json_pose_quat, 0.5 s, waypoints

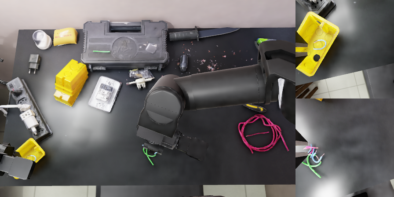R 242 -21 81, 0 0 -100, -93 37 0, 12. L 190 411 80, -1 0 -100, -97 26 1, 8. Camera 150 6 862, 28 0 -96, -1 -100 0
{"right": {"position": [0.242, -0.021, 0.081], "rotation": [0.000, -0.561, 0.828, -0.001], "gripper": 0.012}, "left": {"position": [0.190, 0.411, 0.080], "rotation": [0.003, 0.608, -0.794, -0.002], "gripper": 0.008}}

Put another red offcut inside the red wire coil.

{"right": {"position": [0.243, -0.024, 0.069], "rotation": [0.000, -0.558, 0.830, -0.002]}, "left": {"position": [0.191, 0.412, 0.099], "rotation": [0.001, 0.610, -0.793, 0.002]}}
